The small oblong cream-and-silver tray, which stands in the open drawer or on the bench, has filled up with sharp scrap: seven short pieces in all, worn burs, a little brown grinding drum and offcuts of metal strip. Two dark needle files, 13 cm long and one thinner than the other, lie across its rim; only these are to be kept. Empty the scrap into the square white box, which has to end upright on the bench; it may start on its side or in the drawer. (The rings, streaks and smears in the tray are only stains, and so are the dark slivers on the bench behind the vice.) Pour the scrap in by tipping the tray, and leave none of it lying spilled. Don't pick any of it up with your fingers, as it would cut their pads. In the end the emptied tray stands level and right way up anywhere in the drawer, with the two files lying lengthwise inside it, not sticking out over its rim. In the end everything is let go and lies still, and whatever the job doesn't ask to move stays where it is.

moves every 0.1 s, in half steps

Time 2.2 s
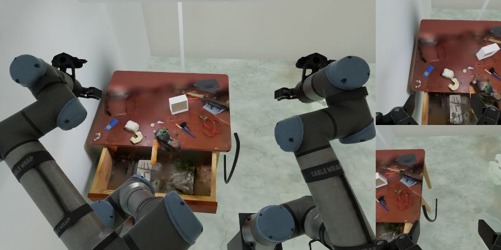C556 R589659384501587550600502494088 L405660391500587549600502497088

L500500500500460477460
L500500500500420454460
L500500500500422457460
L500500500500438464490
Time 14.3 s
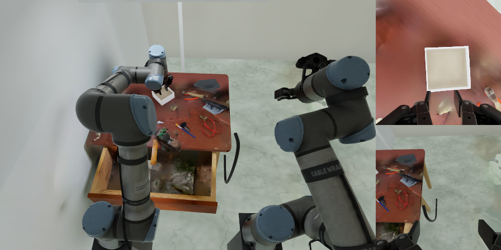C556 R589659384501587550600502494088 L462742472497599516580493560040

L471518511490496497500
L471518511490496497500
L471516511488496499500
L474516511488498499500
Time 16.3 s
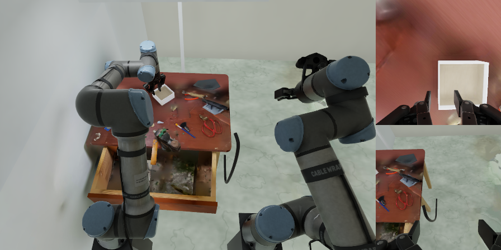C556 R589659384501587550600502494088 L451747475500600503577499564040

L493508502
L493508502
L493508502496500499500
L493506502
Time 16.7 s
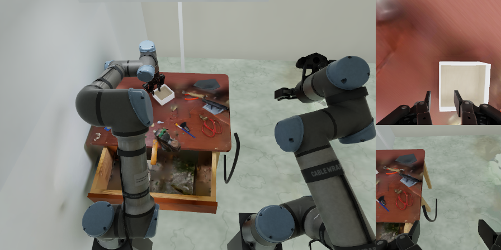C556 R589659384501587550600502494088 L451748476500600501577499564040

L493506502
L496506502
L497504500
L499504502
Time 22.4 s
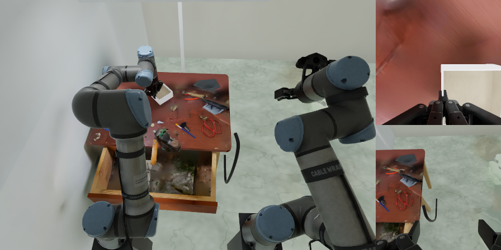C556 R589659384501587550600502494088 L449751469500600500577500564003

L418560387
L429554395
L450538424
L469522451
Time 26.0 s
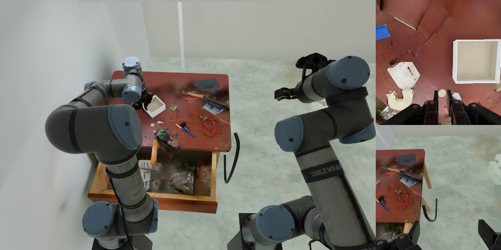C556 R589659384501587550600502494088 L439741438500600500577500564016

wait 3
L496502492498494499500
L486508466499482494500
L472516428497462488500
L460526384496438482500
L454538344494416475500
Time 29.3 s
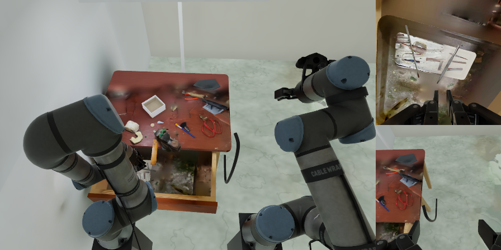C556 R589659384501587550600502494088 L438785377533594508478500597016

L534596436
L534578436
L532560442501496498500
L529544449
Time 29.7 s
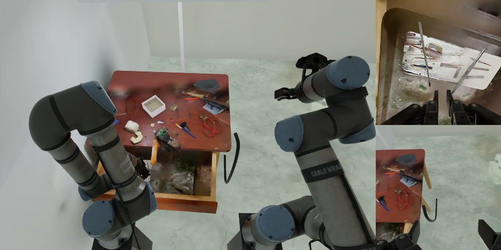C556 R589659384501587550600502494088 L442795370533594508477500597016

L522528461
L514516475
L508508486
L503504492
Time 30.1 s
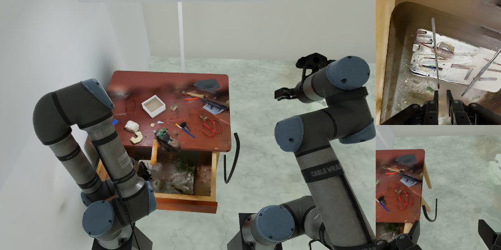C556 R589659384501587550600502494088 L444798366533594509476500597016

L502502497
hold
hold
hold
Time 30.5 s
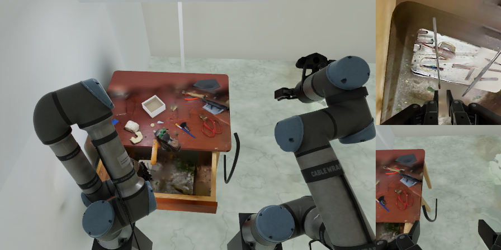C556 R589659384501587550600502494088 L444798366533594509476499597016

hold
L503508500
L507520498498504499500
L508528496
L507524498
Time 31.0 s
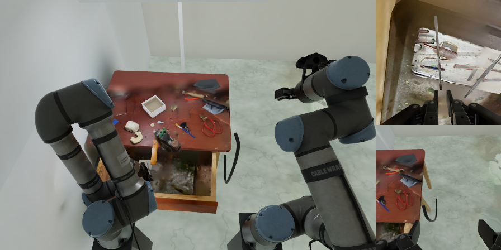C556 R589659384501587550600502494088 L445800365534594508476500597016

L504518498
L503510500
L500506500
hold
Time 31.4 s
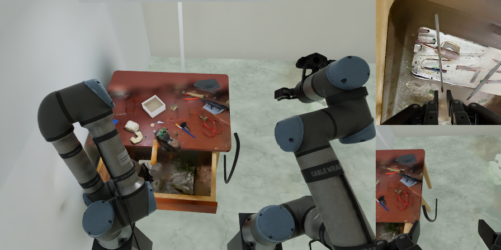C556 R589659384501587550600502494088 L445801365534594507477501597016

hold
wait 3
L502510504
L509526504
L515536504
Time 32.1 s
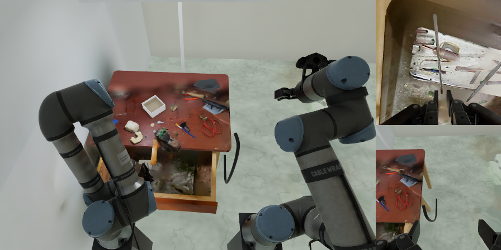C556 R589659384501587550600502494088 L445803365534594508477500597016

L513532503
L510524500
L506514499
L503506500
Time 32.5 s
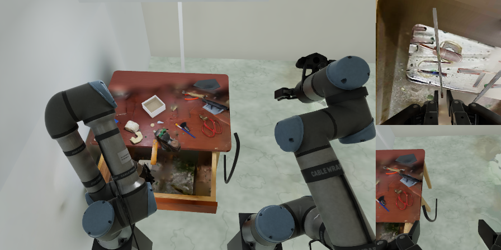C556 R589659384501587550600502494088 L447806365534594508477500597016

hold
hold
hold
hold
L503500500500500500484
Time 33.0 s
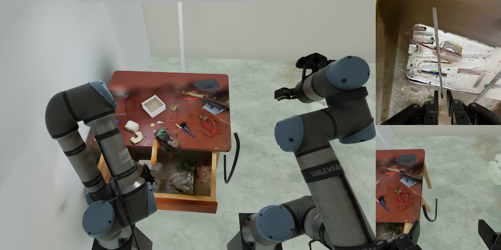C556 R589659384501587550600502494088 L447806365534594508477500597016

L503500500500500500484
L501500498500500500484
hold
L500500500500500500495
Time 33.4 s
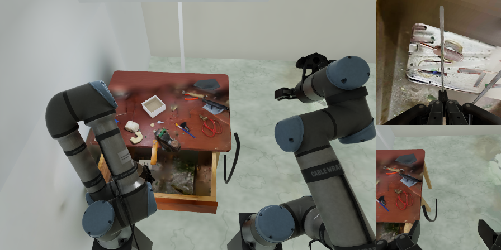C556 R589659384501587550600502494088 L447806365534594508477500597003

hold
hold
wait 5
L500470500
L500440500
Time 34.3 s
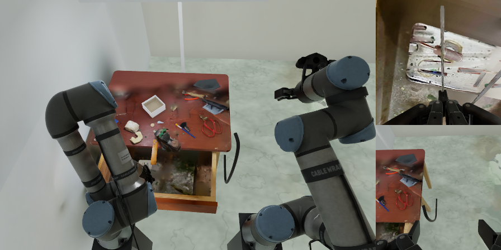C556 R589659384501587550600502494088 L447805366534594508477500597003

L481412505500516500498
L464396510499530502498
L446386514499544502498
L435382519499552502498
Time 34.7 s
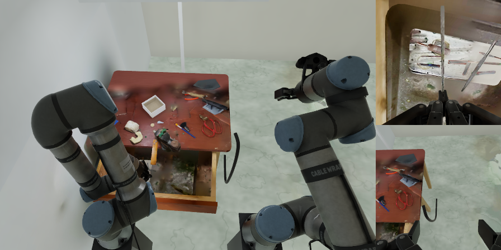C556 R589659384501587550600502494088 L444796367534594505485500599003

L430378519499556502498
L427376520499558502498
L426376521499560502498
L426374521499560502498
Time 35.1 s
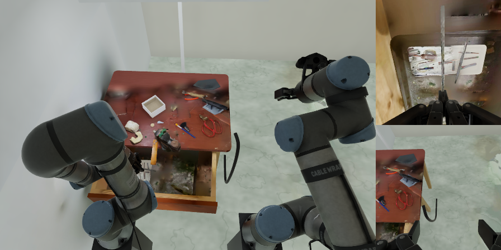C556 R589659384501587550600502494088 L435780370533594495511501599003

L425376523499560502498
L425376523499560502498
L423376522499560502498
L423376522499560502498
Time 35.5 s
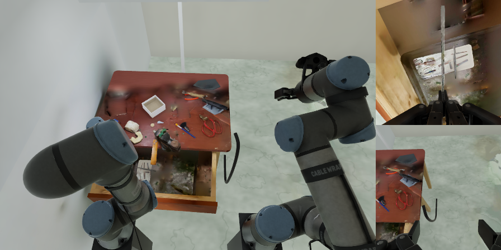C556 R589659384501587550600502494088 L426765373530594487536502593003

L442406516499546502498
L459434511499532502498
L478462506499518502498
L488482503499510502498
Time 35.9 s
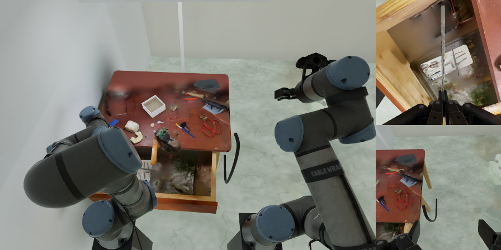C556 R589659384501587550600502494088 L420757374527595482549502587003

L493492502
L497496500
hold
hold
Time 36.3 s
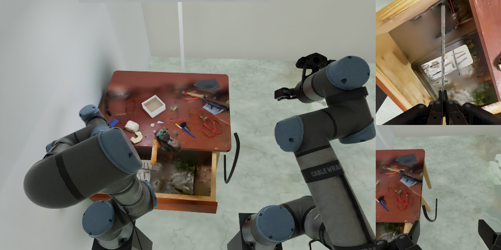C556 R589659384501587550600502494088 L420755374527595481551503586003

hold
L496500502500502500498
L488502506502510501498
L479506511503522502498
L464510518505536504498
L449514527506552505498
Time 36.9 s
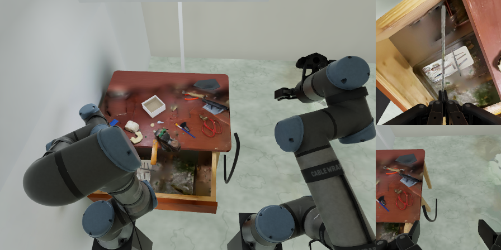C556 R589659384501587550600502494088 L417756375524595480558502582003

L436518534505566506498
L426522541505578506498
L418524548504588508498
L411528553501596508498
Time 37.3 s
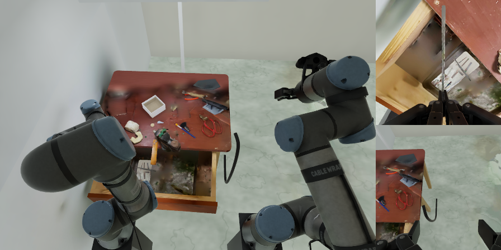C556 R589659384501587550600502494088 L410758379516596477577502564003

L408528558500600507498
L405530561495602506498
L407530562494600505498
L411530560491598506498
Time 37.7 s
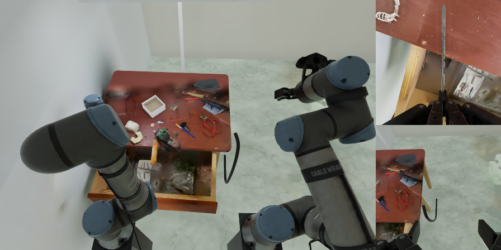C556 R589659384501587550600502494088 L398761387501596472597505523003

L417530560489592504498
L426528554488582503498
L437524550488572503498
L448520541489558501498
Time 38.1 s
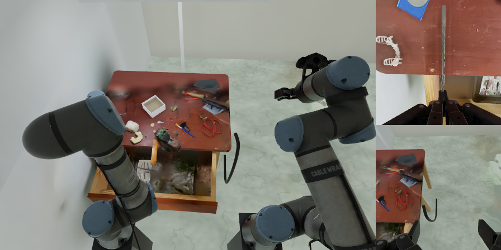C556 R589659384501587550600502494088 L389764393489595470599507487003

L464516530492542501498
L477510520494528501498
L487508510497516500498
L494504505497508500498
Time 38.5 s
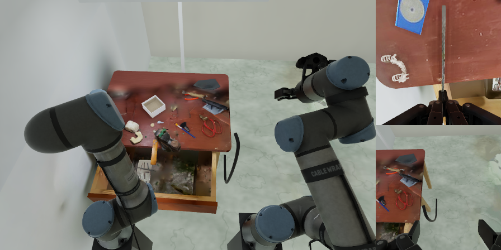C556 R589659384501587550600502494088 L385766396484594469596507473003

L496504502
hold
hold
hold
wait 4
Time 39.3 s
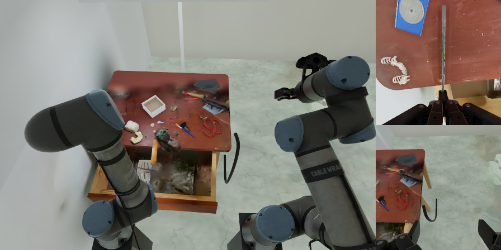C556 R589659384501587550600502494088 L385766396484593468596507472003

hold
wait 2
L500498500502500501514
L500498500502500501514
L500498500502500501514
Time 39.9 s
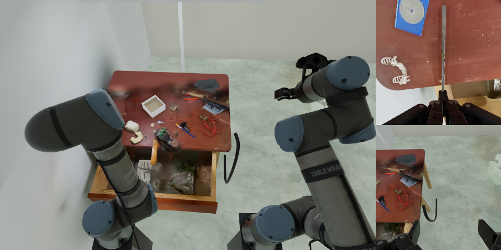C556 R589659384501587550600502494088 L385766396484593468596507472007

L500500500500500500514
L500498500500500500505
hold
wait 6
L500470500
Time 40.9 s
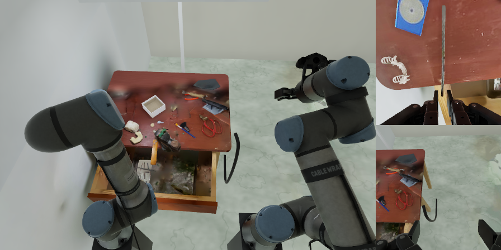C556 R589659384501587550600502494088 L385766396484593468596507472017

L500440500
L500444500
L500454500
L500472500
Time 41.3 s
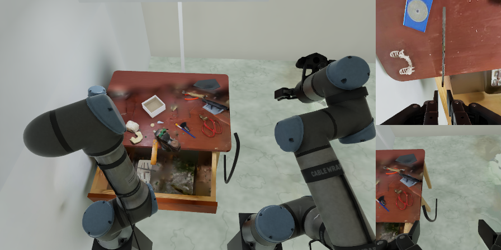C556 R589659384501587550600502494088 L385760396484593468596507472017

L500486500
L500494500
hold
hold
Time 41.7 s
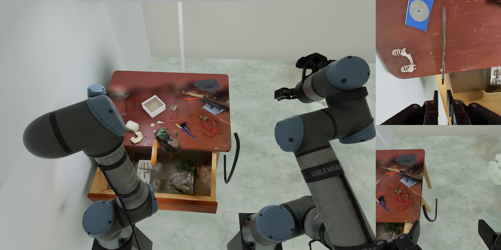C556 R589659384501587550600502494088 L385758396484593468596507472017

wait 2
L502506497501496498500
L510516487504486498500
L519530472508472496500
L532548454511454496500
L546562437515434494500
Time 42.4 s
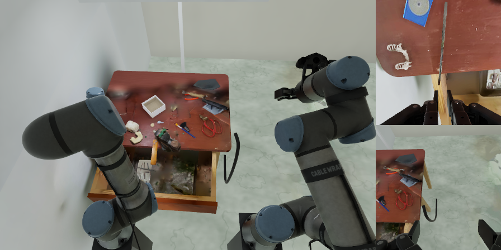C556 R589659384501587550600502494088 L387761394488595470598507482017

L561574423516418492500
L575582412516402489500
L589584404514392488500
L600582403513384487500
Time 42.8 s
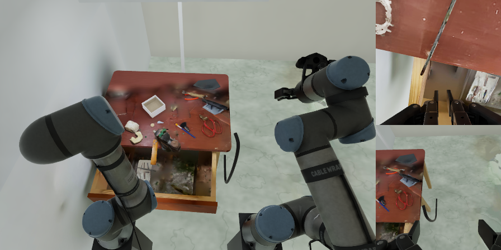C556 R589659384501587550600502494088 L395771384503597474598503520017

L609574404509380484500
L612564410508382483500
L613554418505386481500
L608542429502394481500
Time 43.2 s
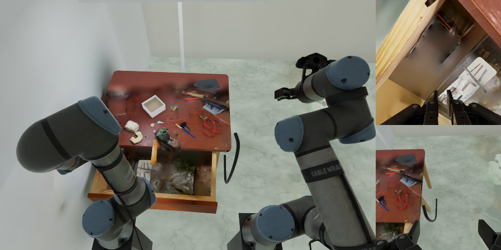C556 R589659384501587550600502494088 L408779373520597484577495564017

L596532440499406482500
L582522452499424484500
L561514466499444489500
L540508478499464492500
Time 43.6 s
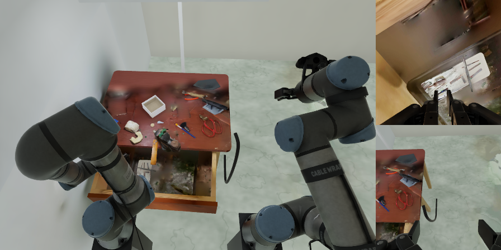C556 R589659384501587550600502494088 L418782367530595492551491586017

L524506488499478494500
L513504493500488497500
L506502495
L504502498
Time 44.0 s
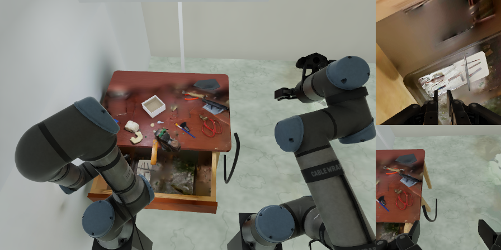C556 R589659384501587550600502494088 L420782366532594494545490589017

hold
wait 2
L506504502
L516516515500492500500
L532532530502482501500
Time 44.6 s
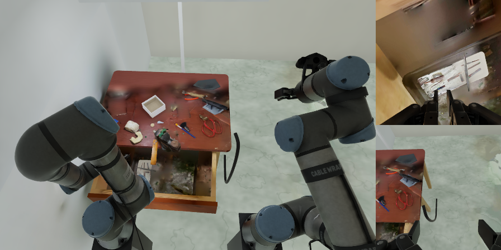C556 R589659384501587550600502494088 L420783366532594494544490589017

L553548546502470501500
L576562556503462500500
L596570559504456498500
L610570554505454494500
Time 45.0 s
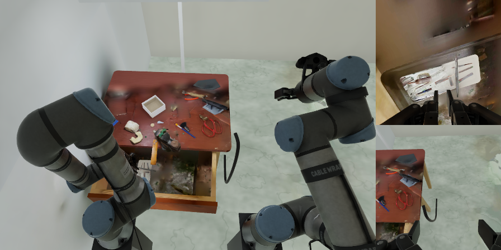C556 R589659384501587550600502494088 L427789372532595499532490594017

L614566545503454492500
L607556531503460490500
L585542520502470491500
L558526509500480493500
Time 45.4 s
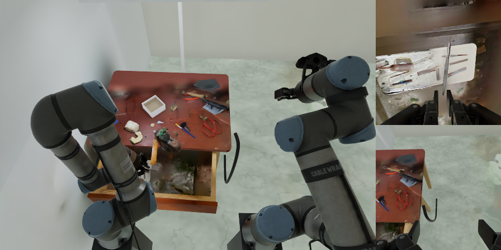C556 R589659384501587550600502494088 L440796378534594507514487598017

L535516504501488496500
L520508500500494497500
L510504500
L506502499
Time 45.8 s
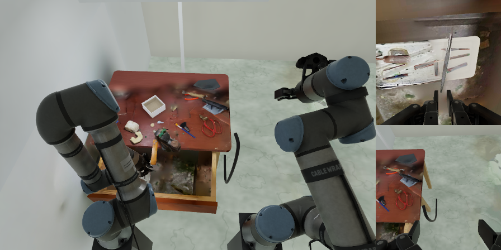C556 R589659384501587550600502494088 L444798378536593509509487599017

hold
hold
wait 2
L506516502
L518548506
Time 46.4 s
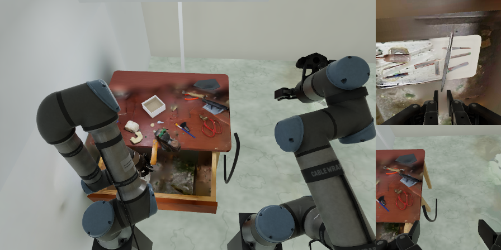C556 R589659384501587550600502494088 L444798378536593509509487599017

L524564508
L521556506
L515540504
L509524502
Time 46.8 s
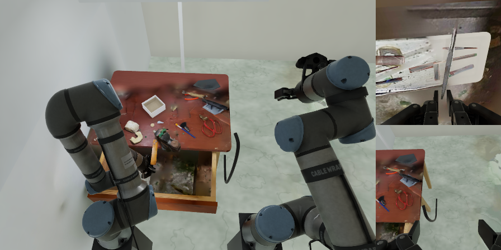C556 R589659384501587550600502494088 L447805379536593509509487599017

L504512501
L502506501
hold
hold
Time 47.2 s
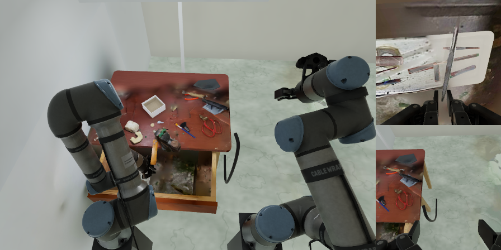C556 R589659384501587550600502494088 L447806379536593509509487599017

hold
hold
hold
L500498500500498500484
L500498500500498500484
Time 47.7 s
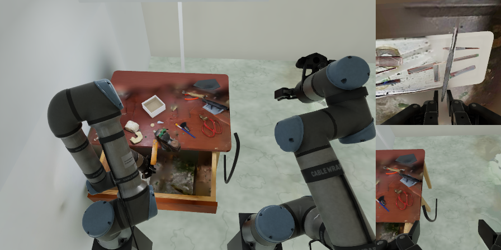C556 R589659384501587550600502494088 L447806379536593509509487599017

L500498500500498500484
hold
L501500498500500500495
hold
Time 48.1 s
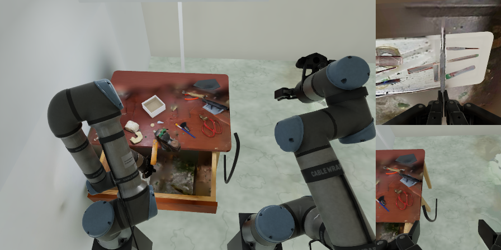C556 R589659384501587550600502494088 L447806379536593509508487599005

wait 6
L498470496
L495440494
L477408487499514502496
L461386482500528503496
L444376477500542503496
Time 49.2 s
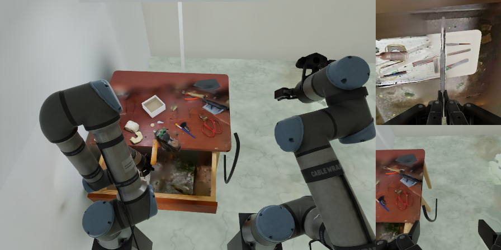C556 R589659384501587550600502494088 L445797378536593507514487598005

L435370473500552503496
L432366471500558503496
L428364472500560503496
L426362471500560503496
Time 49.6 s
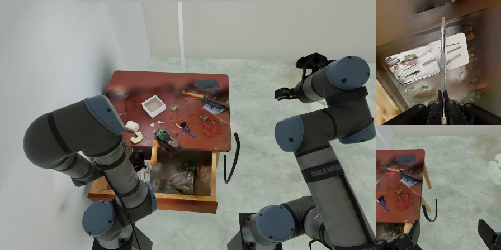C556 R589659384501587550600502494088 L438782375536593499536488593005

L426362471499560502496
L426360471498562503496
L426360471498562503496
L444392477500546503496
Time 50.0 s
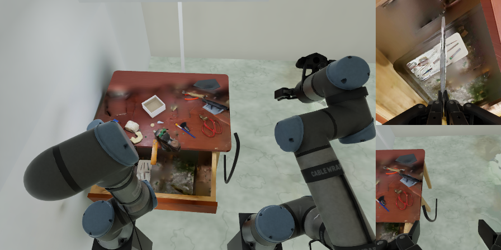C556 R589659384501587550600502494088 L429766371533594489558489581005

L461424485500532503496
L477456490502518501496
L488476496500508500496
L493488500
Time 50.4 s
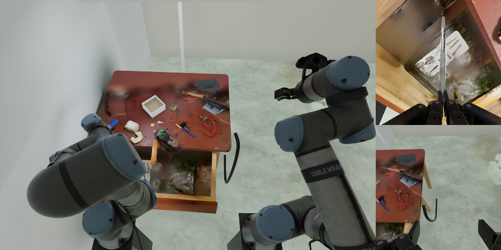C556 R589659384501587550600502494088 L426759370531594486566489574005

L494494501
L496496502
L496496502
L497498500
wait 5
L495498504502504501496
L486500509500512503496
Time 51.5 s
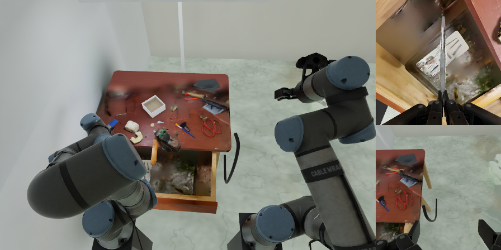C556 R589659384501587550600502494088 L425759370532594486566489574005

L470500520502526504496
L453502532502544507496
L436506544504560508496
L419510556504576508496
